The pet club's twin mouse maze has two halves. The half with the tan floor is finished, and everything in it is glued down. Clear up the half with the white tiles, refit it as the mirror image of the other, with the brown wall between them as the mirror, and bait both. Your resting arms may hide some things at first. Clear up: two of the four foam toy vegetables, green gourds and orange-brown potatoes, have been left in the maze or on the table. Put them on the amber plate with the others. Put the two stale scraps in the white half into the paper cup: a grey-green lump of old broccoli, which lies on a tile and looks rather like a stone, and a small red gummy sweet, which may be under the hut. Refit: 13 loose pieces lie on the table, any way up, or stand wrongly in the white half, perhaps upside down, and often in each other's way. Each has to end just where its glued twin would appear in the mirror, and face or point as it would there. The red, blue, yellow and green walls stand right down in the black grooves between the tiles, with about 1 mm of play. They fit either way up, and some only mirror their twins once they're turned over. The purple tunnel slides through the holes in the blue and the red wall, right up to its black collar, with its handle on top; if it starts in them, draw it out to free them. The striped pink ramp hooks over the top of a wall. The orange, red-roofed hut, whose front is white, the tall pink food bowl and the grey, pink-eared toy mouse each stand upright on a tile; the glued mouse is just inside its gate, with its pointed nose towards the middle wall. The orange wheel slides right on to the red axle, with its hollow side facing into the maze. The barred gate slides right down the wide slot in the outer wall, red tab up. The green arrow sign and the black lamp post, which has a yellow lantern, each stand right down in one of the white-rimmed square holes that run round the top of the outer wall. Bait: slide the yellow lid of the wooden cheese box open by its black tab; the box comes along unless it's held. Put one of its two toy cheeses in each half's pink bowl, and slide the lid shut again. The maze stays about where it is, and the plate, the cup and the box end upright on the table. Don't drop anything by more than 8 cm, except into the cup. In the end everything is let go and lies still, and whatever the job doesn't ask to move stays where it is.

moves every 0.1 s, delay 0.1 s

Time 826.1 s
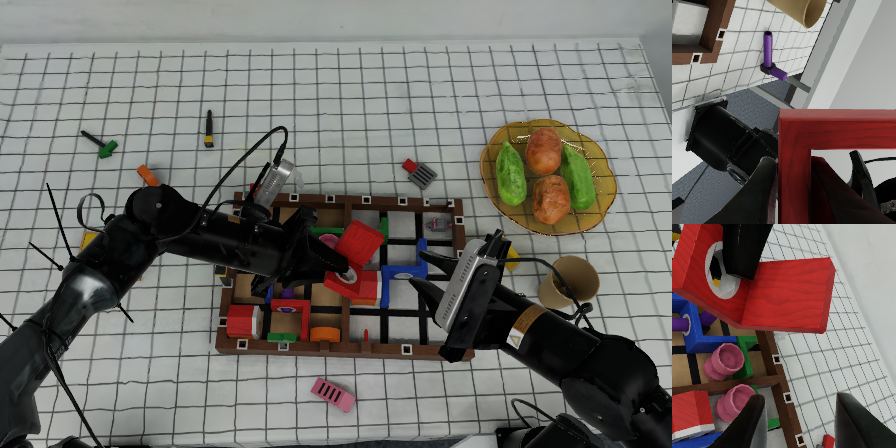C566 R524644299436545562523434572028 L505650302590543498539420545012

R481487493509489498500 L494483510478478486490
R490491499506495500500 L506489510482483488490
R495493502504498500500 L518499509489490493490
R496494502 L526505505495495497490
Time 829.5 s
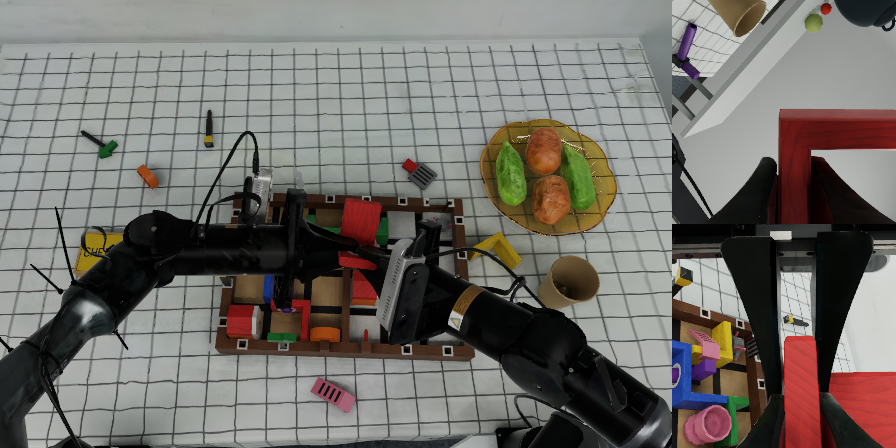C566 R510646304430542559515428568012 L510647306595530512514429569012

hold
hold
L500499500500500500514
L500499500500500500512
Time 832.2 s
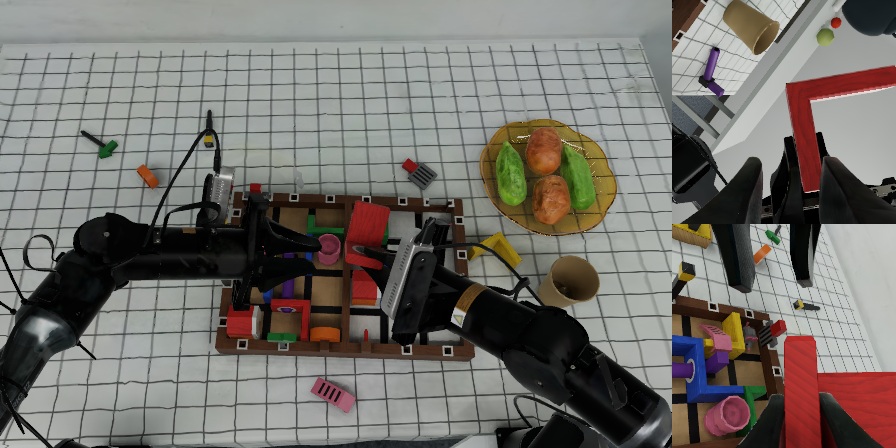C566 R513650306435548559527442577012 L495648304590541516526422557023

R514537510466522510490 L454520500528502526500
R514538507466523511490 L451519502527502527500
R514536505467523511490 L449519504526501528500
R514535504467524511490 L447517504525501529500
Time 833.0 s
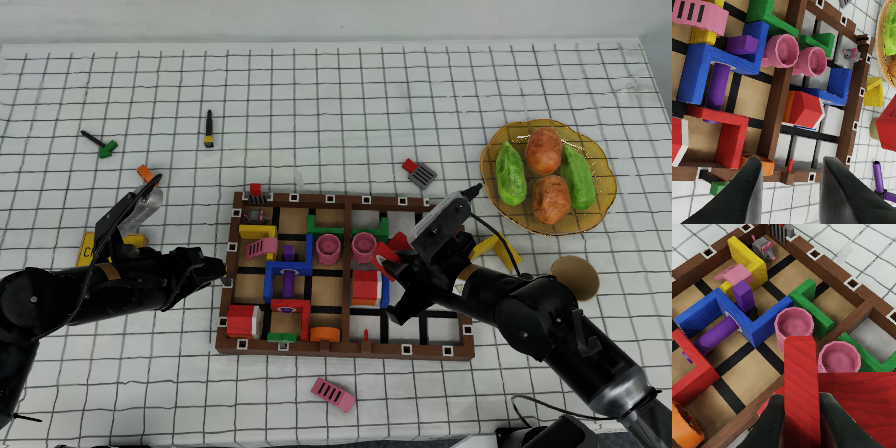C566 R523668310450572547576512563012 L459659302550574545578439513023

R513532496468526511490 L437505501519499534500
R512530494469526512490 L435500500518498535500
R511529493469526512490 L434497499517498535500
R510527492469526512490 L435494497515497535500
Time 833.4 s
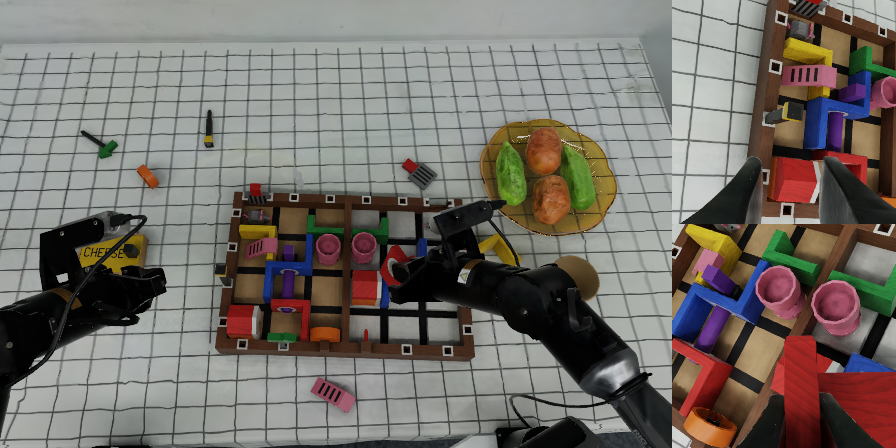C566 R527675310452579538587538531012 L438660300520578559596471507023

R509526492469526512490 L437492495514496535500
R508524491469527512490 L454501497510497525500
R507523491469527512490 L471512499507498516500
R506521490469527512490 L487510502505500508500
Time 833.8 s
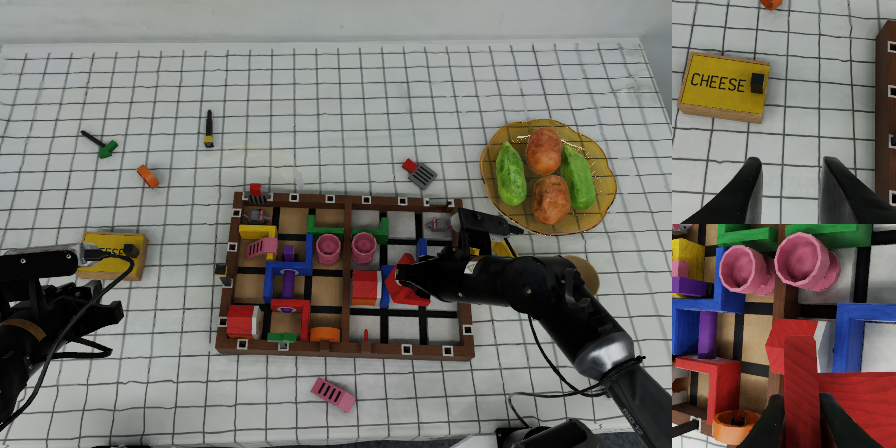C566 R530680309452583528585552491012 L424662297497576565600496508023

R506519490469527512490 L494504505504500504500
R505517489469527512490 L497497506504500502500
R504516489469527512490 L499495506503500502500
R503514490469527513490 L499495505503500501500
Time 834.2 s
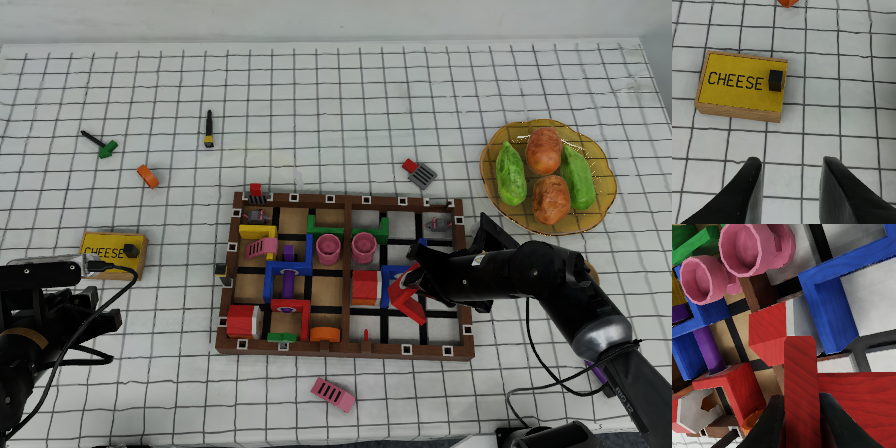C566 R532683308449584518569553451012 L423663297495575566600499508023

R502513490469527513490 L499495505503500501500
R501511491469527513490 L500496505
R500510490469527514490 L501497503
R500508491469527514490 L500499502
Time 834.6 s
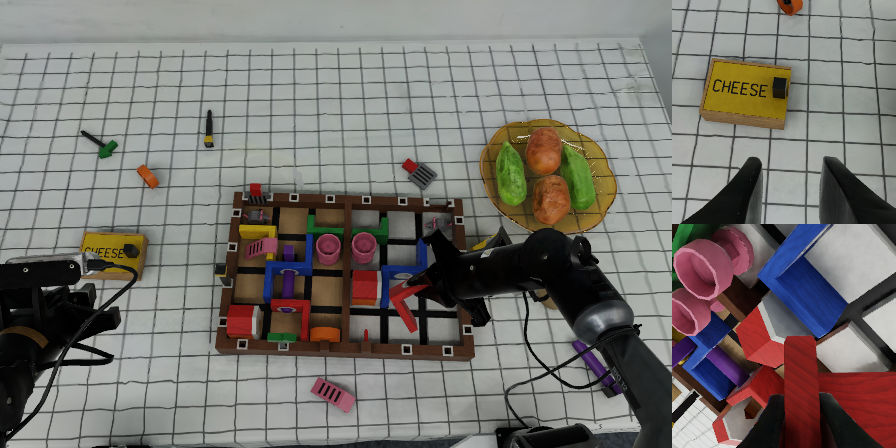C566 R533684308444582512546543423012 L423662298495573568600499508023

R499506492469527514490
R499504493468526515490
R498503494468526515490
R498512494472522514490
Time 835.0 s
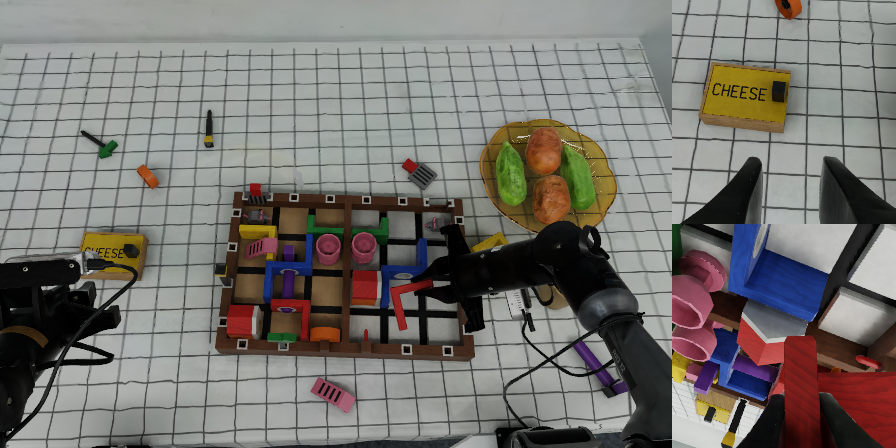C566 R534684308436576506515521403012 L423662298495573568600499508023

R498521494476518512490
R498530494484511509490
R498534495490506506490
R498525497496502503490
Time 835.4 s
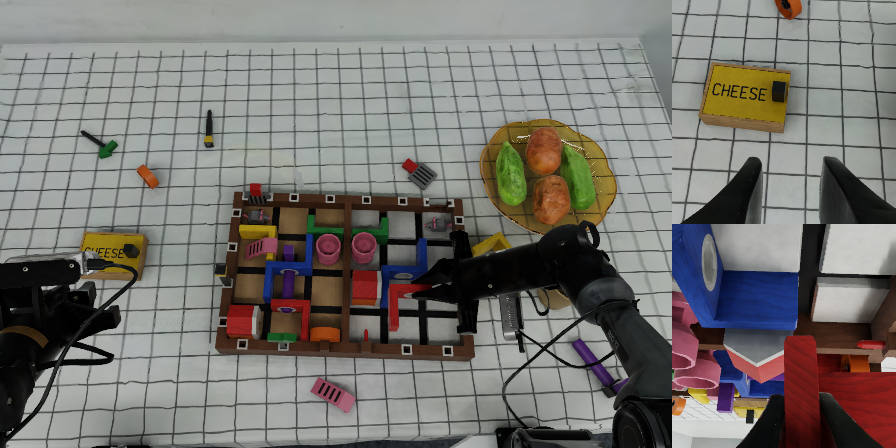C566 R534691307430571502499502400012 L423662298495573568600499508023

R498515498
R498507497
R498505495497501502490
R498505495497500502490
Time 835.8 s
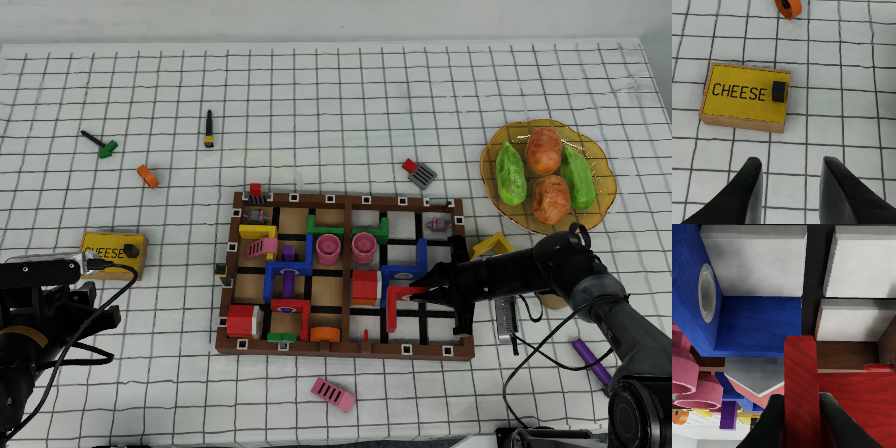C566 R534694307430571503498503400012 L423662298495573568600499508023

R498505495497500502490
R499504496
R499502497
R500501498
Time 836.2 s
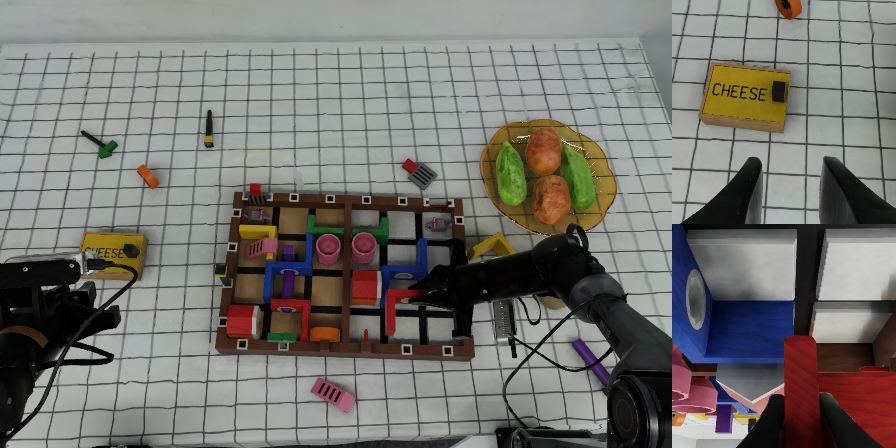C566 R534695306429570502498501400012 L423662298495573568600499508023

hold
hold
hold
hold
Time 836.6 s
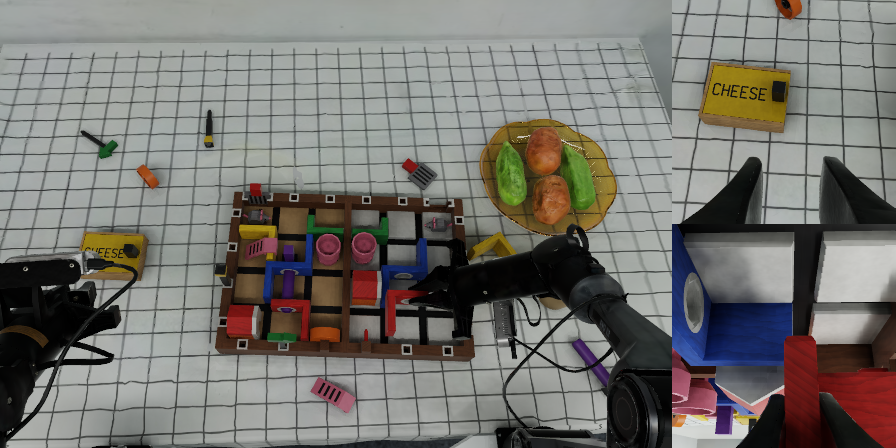C566 R534695306429570502498500400012 L423662298495573568600499508023

R498500497
R497501495498500500490
R497507496
R498513497
R499518499
R500521501
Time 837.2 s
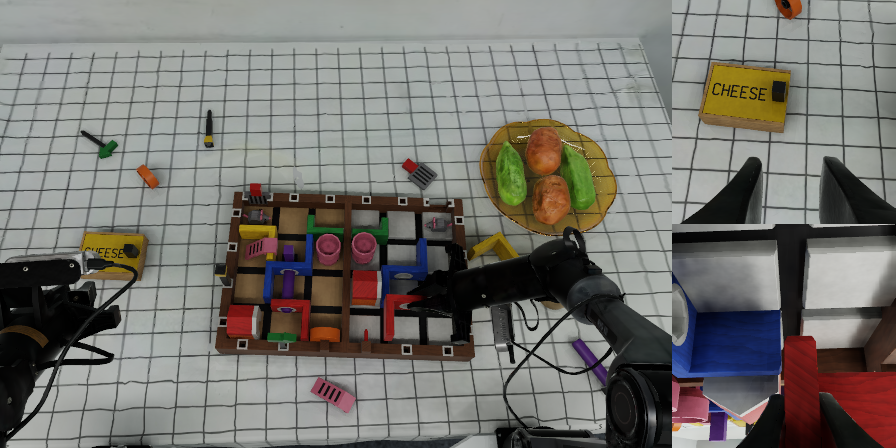C566 R533699305428570500498498400012 L423662298495573568600499508023

R500521503
R500520503
R500514502
R501508501
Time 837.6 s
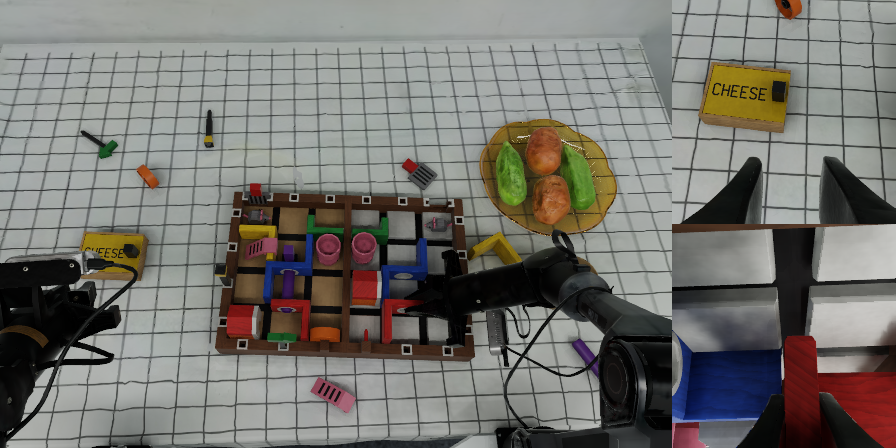C566 R533704305428570501497498400012 L423662298495573568600499508023

R501503501
R500502501
hold
hold
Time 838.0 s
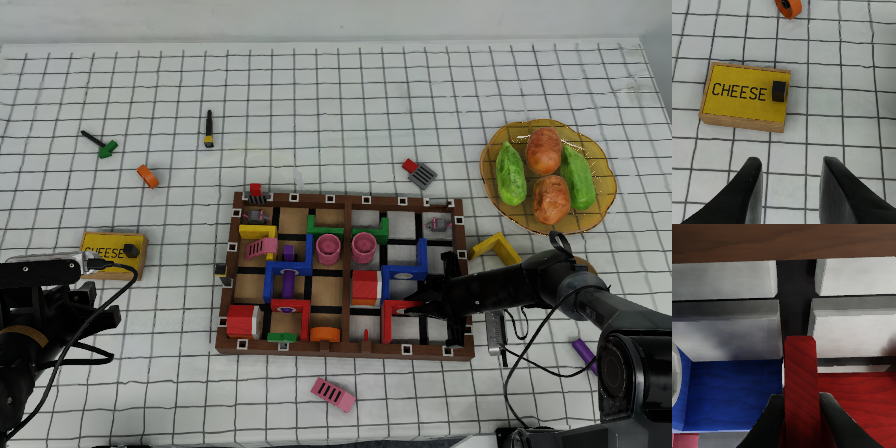C566 R533705305429570501497499400012 L423662298495573568600499508023

hold
hold
hold
hold
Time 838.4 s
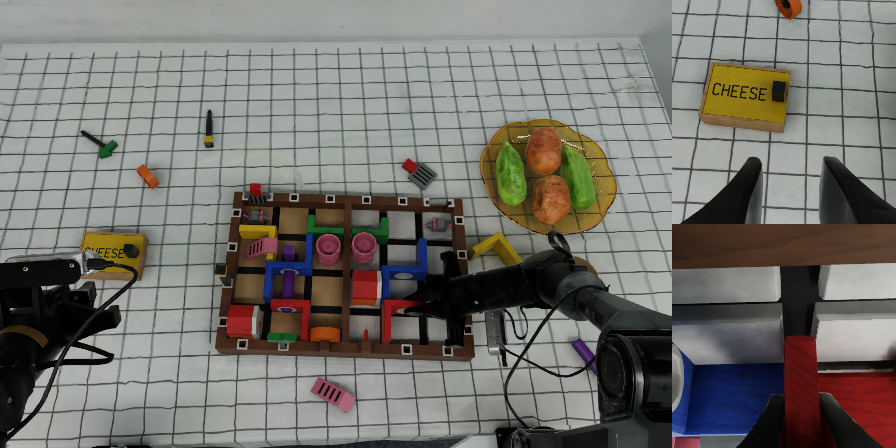C566 R533705305429570501497499400012 L423662298495573568600499508023

hold
R500500500500499500490
R500499501
R500502501
R499505501
R500507501
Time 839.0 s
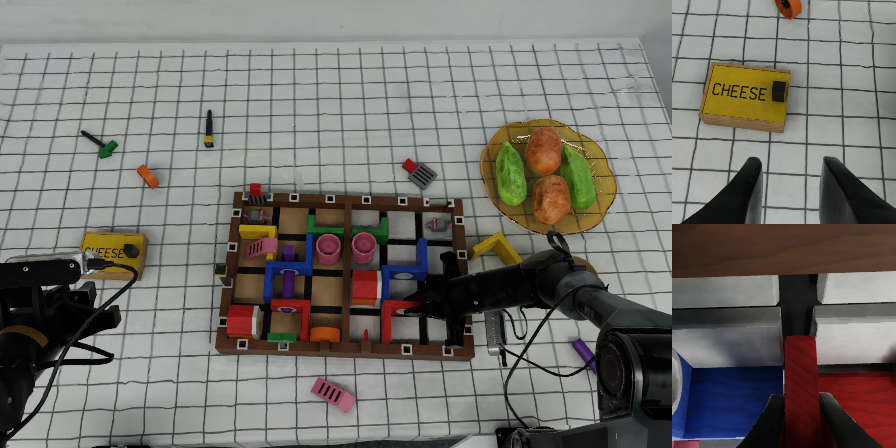C566 R533706305429570500498498400012 L423662298495573568600499508023

R500508502
R500509501
R500508500
R500506500
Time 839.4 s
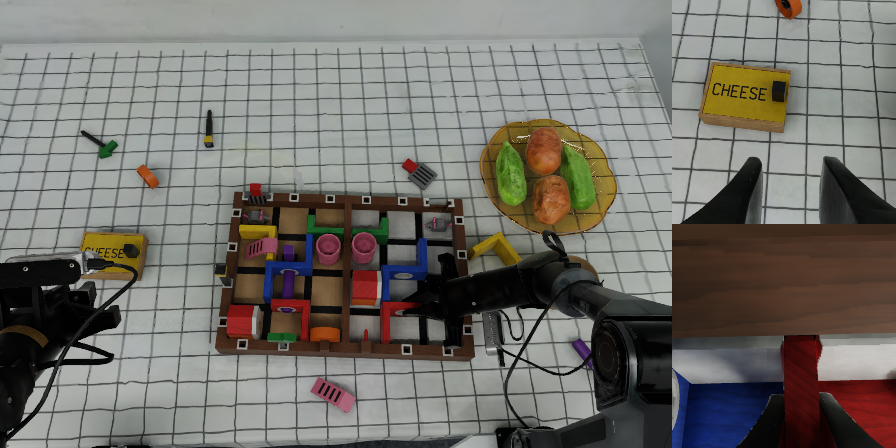C566 R533708305429570500499499400012 L423662298495573568600499508023

R501503500
R500500500
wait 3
R500500500500500500514
R500500500500500500513
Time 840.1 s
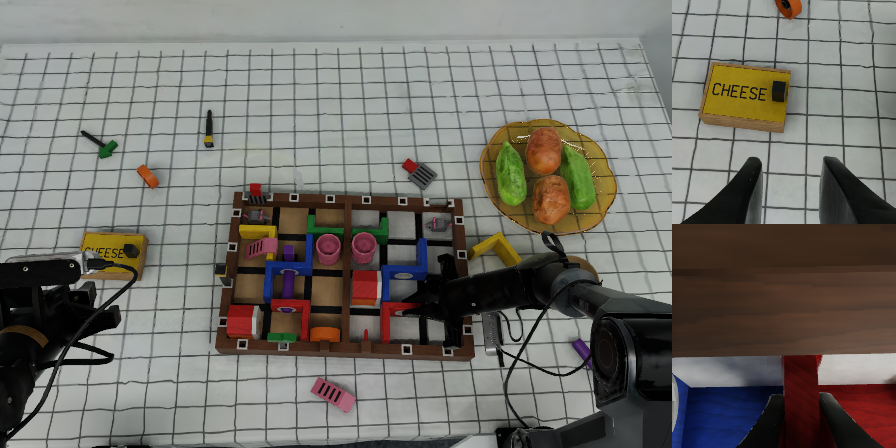C566 R533708305429570500499499400013 L423662298495573568600499508023

R500500500500500500511
hold
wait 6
R508492499
R516484499
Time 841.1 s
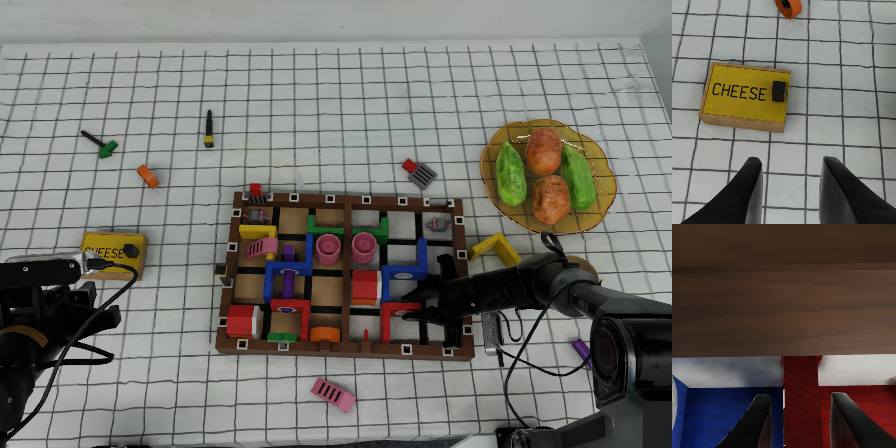C566 R534708306429570501498499400024 L423662298495573568600499508023

R517471499
R514462500
R508460500504491497500
R503461499507483492500
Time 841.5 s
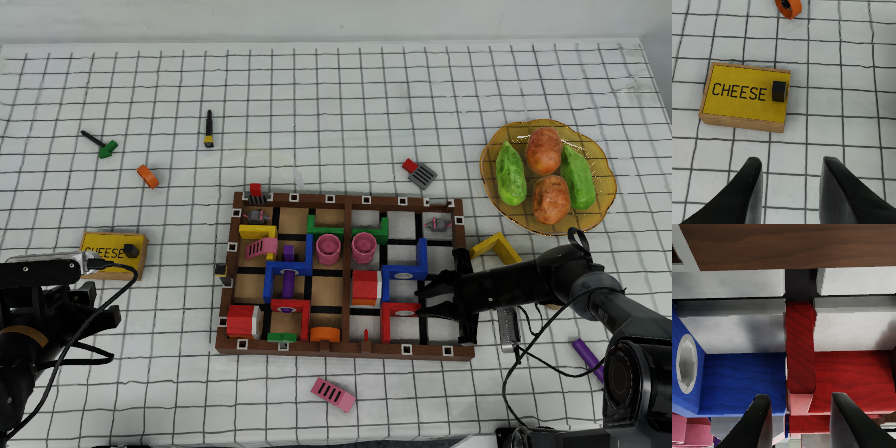C566 R538697306430571499502501400024 L423662298495573568600499508023

R501475499510475488531
R500488499512471485531
R500498502514469484518
R500501506516468484500
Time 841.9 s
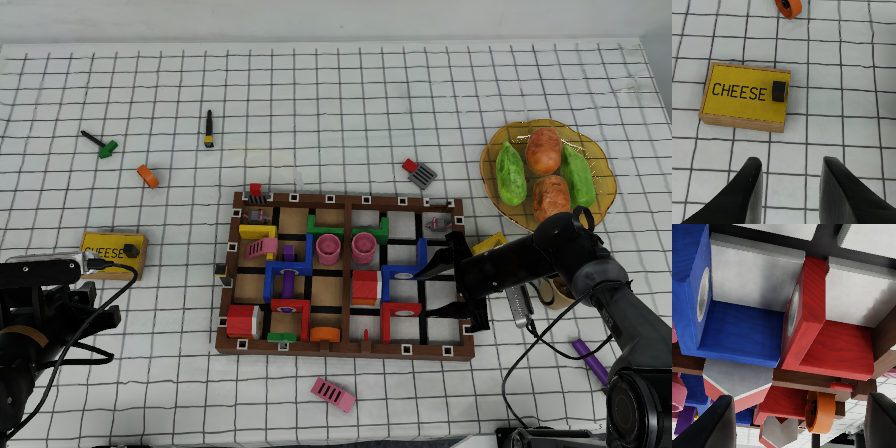C566 R537693306440580491528510405054 L423662298495573568600499508023

R500501510516467485500
R500501514517467485500
R498500517518467485500
R497499519518467485500
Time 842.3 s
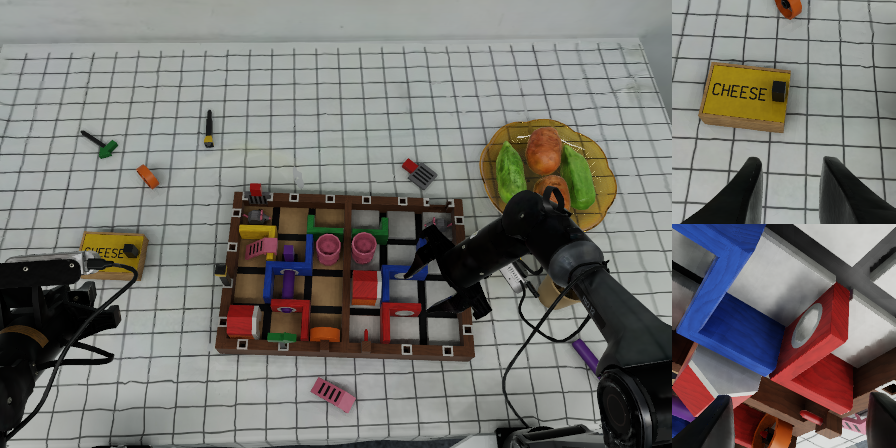C566 R536693309457589487562518424054 L423662298495573568600499508023

R494497523519468485500
R493496526520468486500
R490494527520468486500
R488492529521468487500
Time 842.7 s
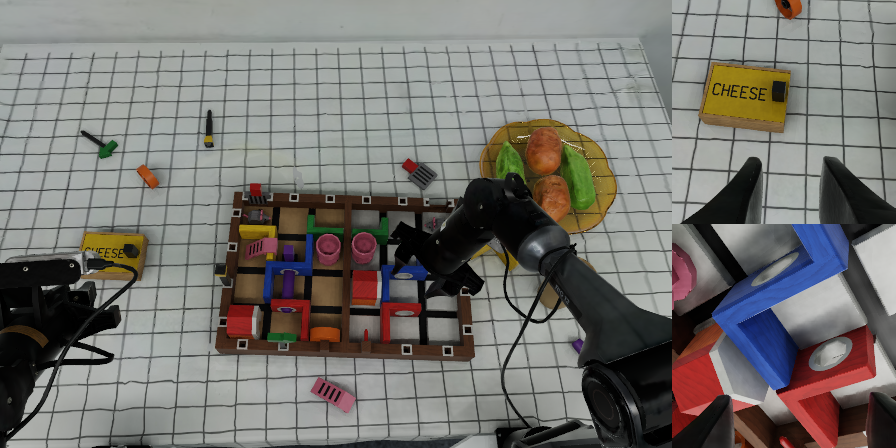C566 R532692315476597492589519459054 L423662298495573568600499508023

R483490530521468487500
R481488531522468487500
R476485531522468488500
R474483531523468488500
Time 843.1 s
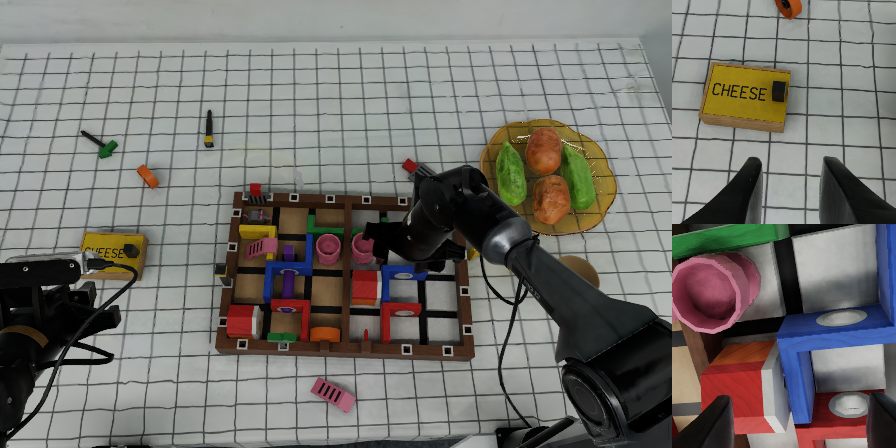C566 R526690321488599504599513491054 L423662298495573568600499508023

R472492529522470489500
R471502527521473490500
R481516520515482494500
R490525514509490497500
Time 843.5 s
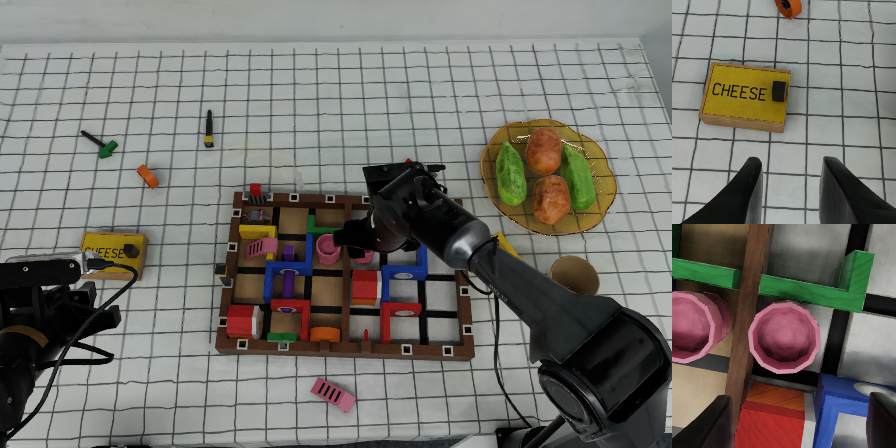C566 R516692327494597521597501523054 L423662298495573568600499508023

R497518509505496499500
R500510506503498500500
R499501505503498500500
R499498505503498500500
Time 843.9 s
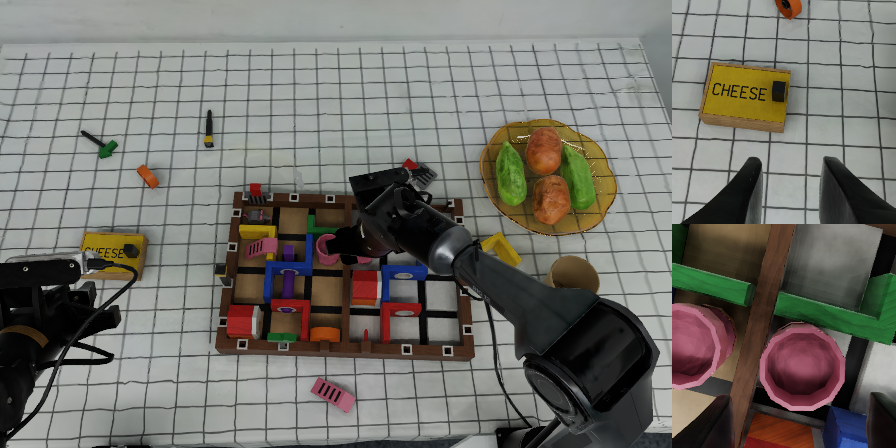C566 R516696328494597522597501525054 L423662298495573568600499508023

R500498505503499500500
R500498505503499500500
R500498504
R500499503
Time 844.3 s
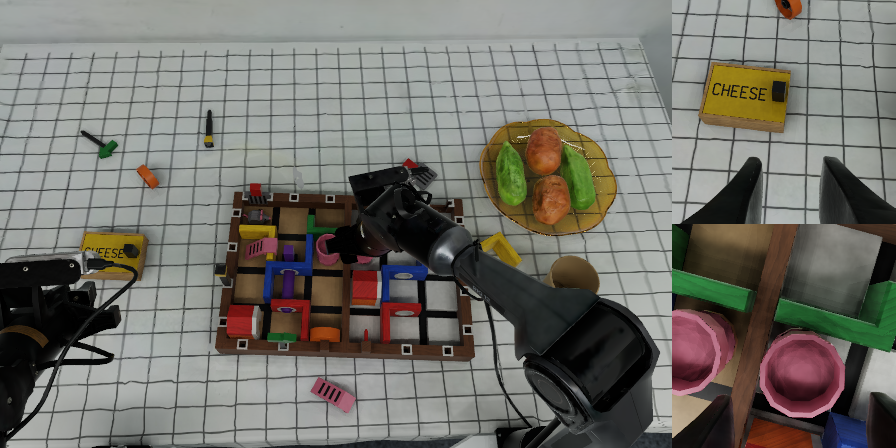C566 R516696329494597524597500526054 L423662298495573568600499508023

hold
hold
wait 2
R500506502500502500500
R499513505500504500500
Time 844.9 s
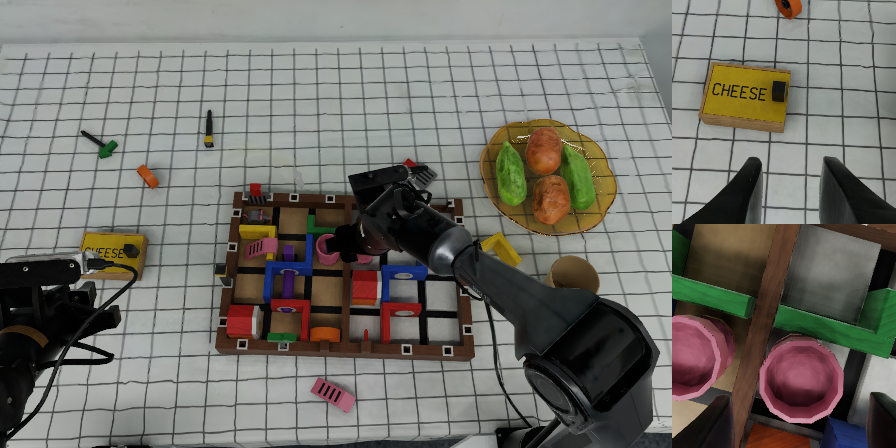C566 R516697329493597525597500526054 L423662298495573568600499508023

R499520507500504500500
R499524507
R499518505
R500510503
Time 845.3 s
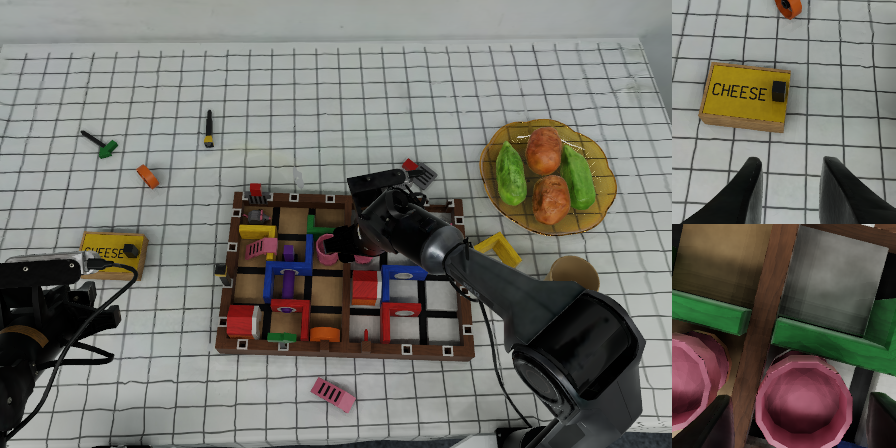C566 R515703331494597525597500524054 L423662298495573568600499508023

R501504502
R501502501
R502502501499501500460
R502502501499501500460
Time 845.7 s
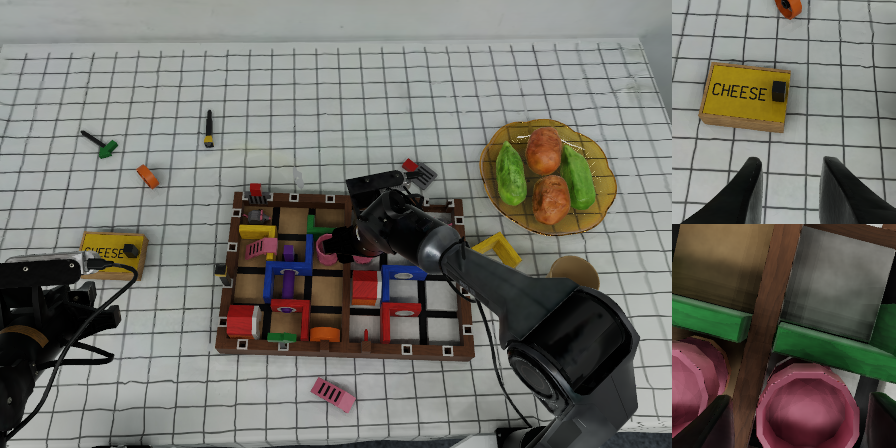C566 R515703331494596526597500524040 L423662298495573568600499508023

R501502501499501500460
R501502500499501500461
R501502500499501500461
R501502500499500500461
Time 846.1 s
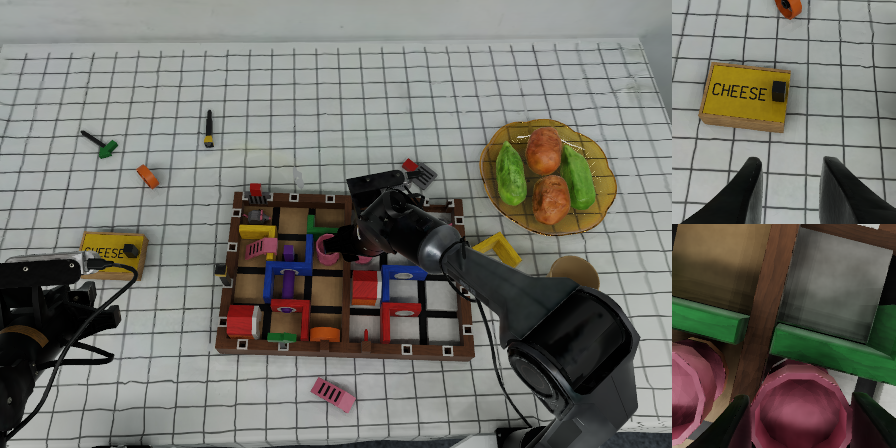C566 R516703332494597525597500523040 L423662298495573568600499508023

hold
hold
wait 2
R500490499
R500478499
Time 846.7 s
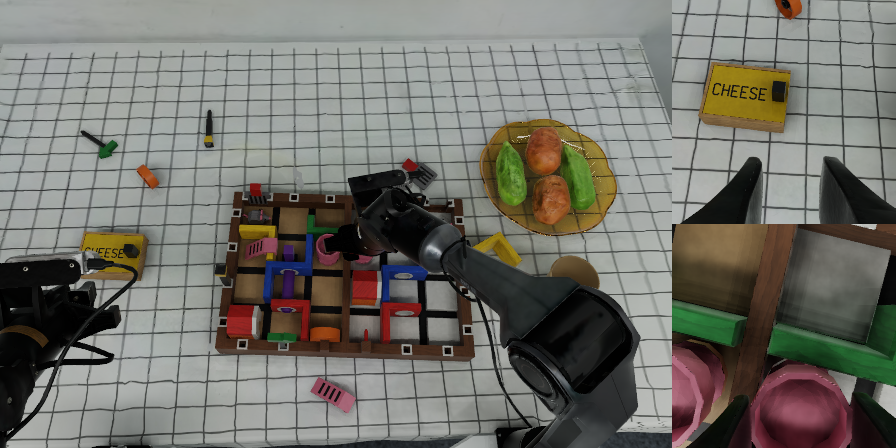C566 R516703332494597525597500523040 L423662298495573568600499508023

R503470496
R504463494501498501490
R502479495502498502490
R499496498503499502490
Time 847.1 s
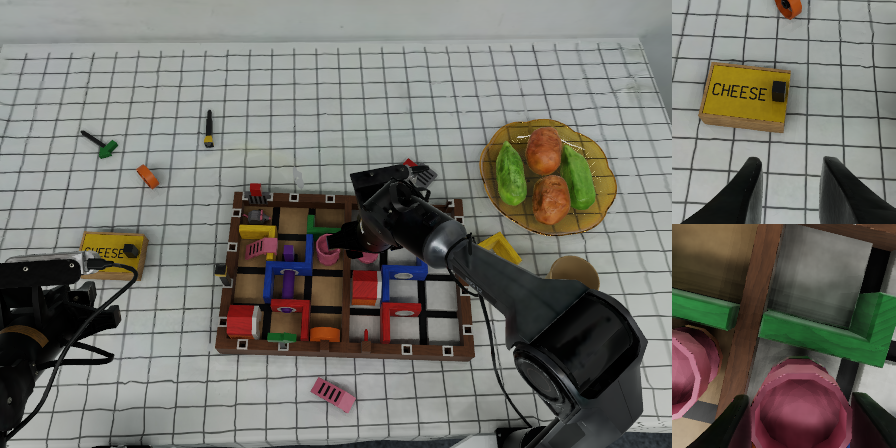C566 R517697330495597523597499523040 L423662298495573568600499508023

R497502500503499502490
R497500500502500502490
R497496500
R498495500
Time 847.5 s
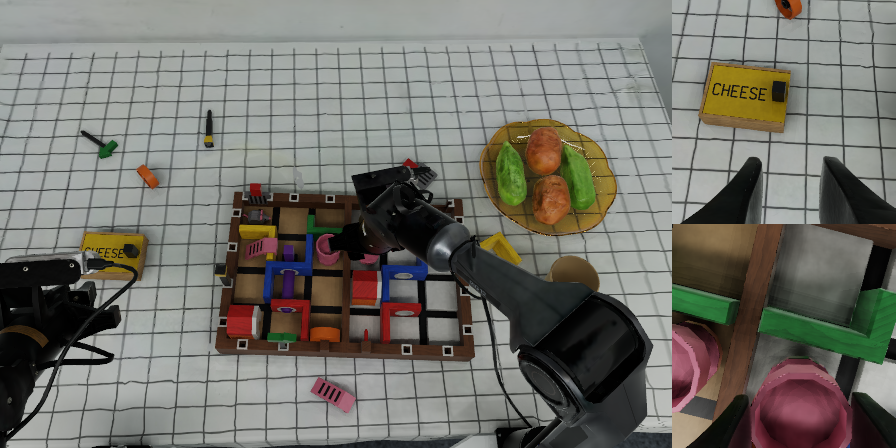C566 R517699330495597523597500524040 L423662298495573568600499508023

R498494500
R498494500
R498495500
R498495500
R498495500
R498496500
R499498500
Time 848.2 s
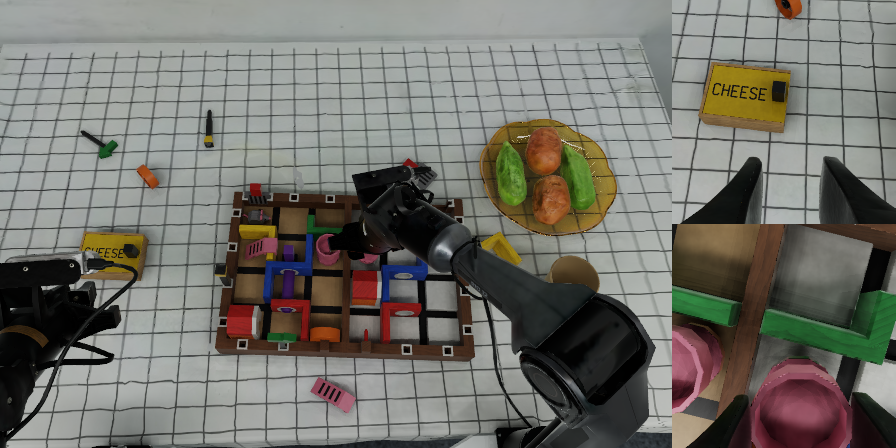C566 R517698330494597524597500523040 L423662298495573568600499508023

hold
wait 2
R499505501
R498510501
R499514501
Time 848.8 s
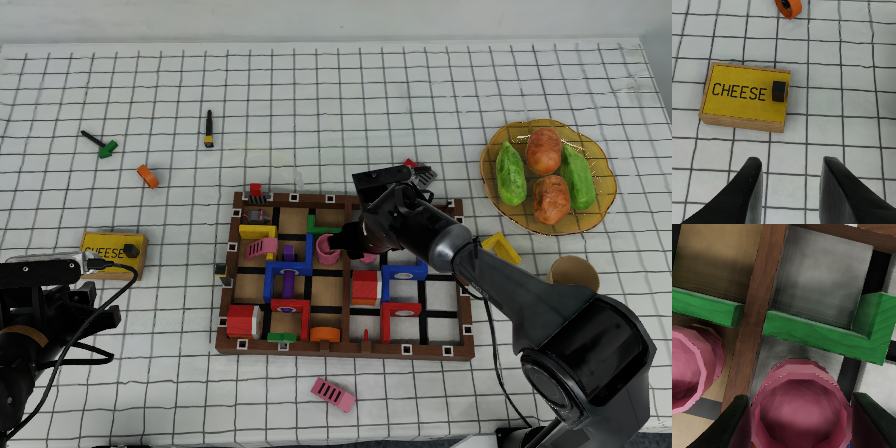C566 R517698331493596525597501523040 L423662298495573568600499508023

R499518500
R500515500
R501511500
R501507500500500499514
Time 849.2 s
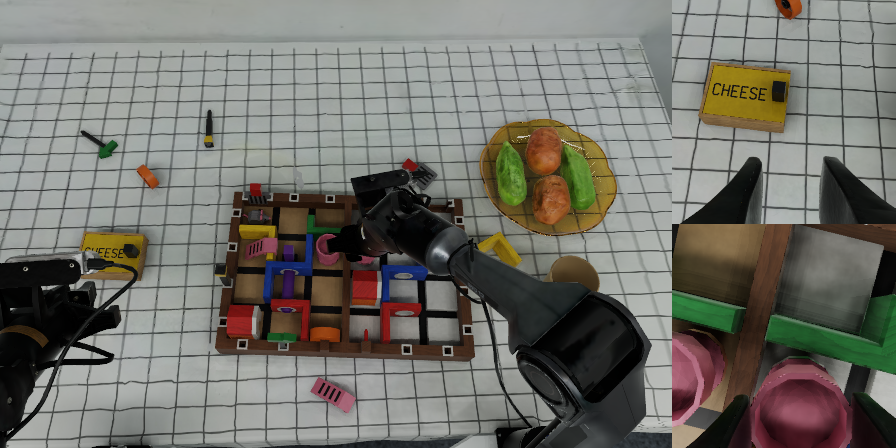C566 R516701331493596526597501523040 L423662298495573568600499508023

R501506500500500499513
R501506500499500499512
R501505499
R501505499
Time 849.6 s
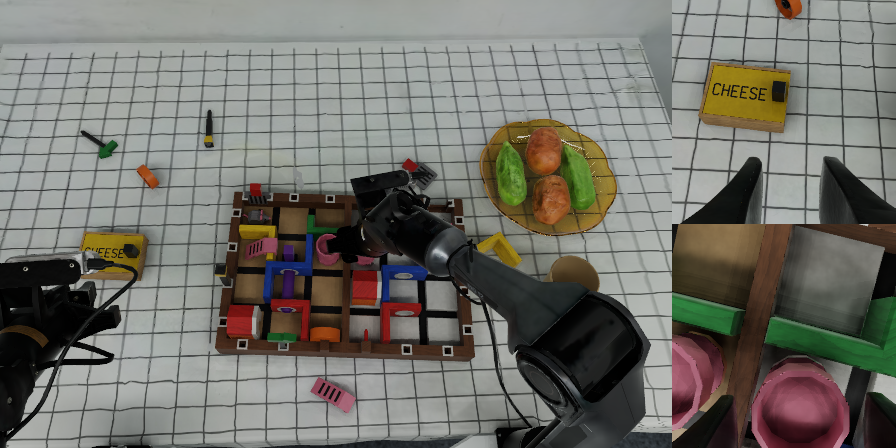C566 R516702331493596526597501523052 L423662298495573568600499508023

R501504499
R501503499
hold
hold
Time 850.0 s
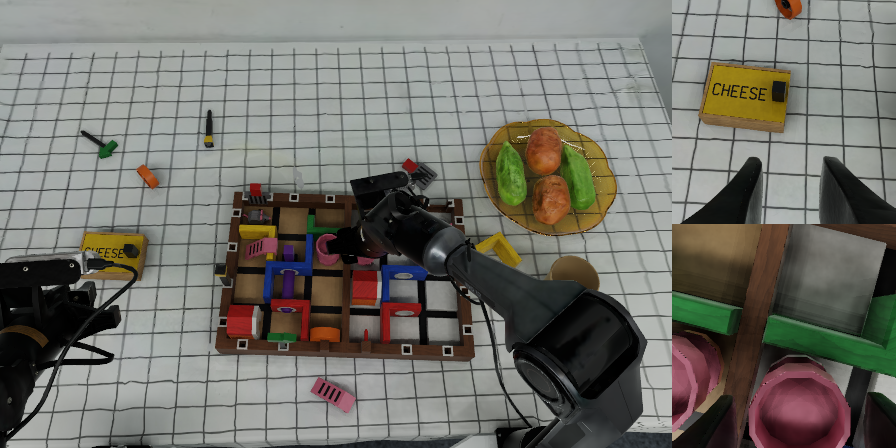C566 R517702330494597525597500523052 L423662298495573568600499508023

hold
R501492497
R502483495
R503473495
R504463496501501500500
R526470501508508500500
R547481504515516499500
